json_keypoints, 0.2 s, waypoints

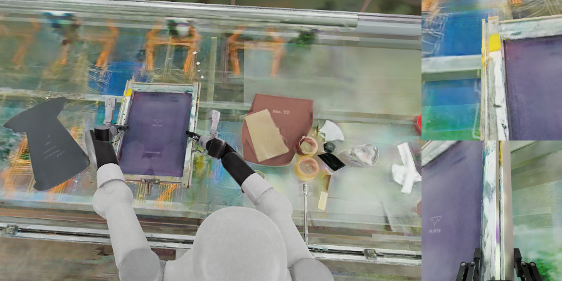R 634 161 36, 57 47 -67, -1 -82 -58, 44. L 662 523 31, 65 4 -76, -1 -100 -6, 41. Camera 23 53 1254, 43 1 -90, 6 -100 1
{"right": {"points": [565.4, 105.0, 116.1, 634.6, 187.1, 53.9, 634.2, 135.2, 17.2]}, "left": {"points": [584.7, 517.9, 122.5, 662.1, 492.5, 29.2, 662.6, 553.3, 33.0]}}

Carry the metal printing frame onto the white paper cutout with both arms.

{"right": {"points": [566.8, 107.7, 120.9, 636.2, 173.2, 47.5, 636.2, 157.0, 35.7]}, "left": {"points": [586.1, 520.3, 124.8, 664.0, 515.7, 33.1, 664.2, 535.7, 34.4]}}
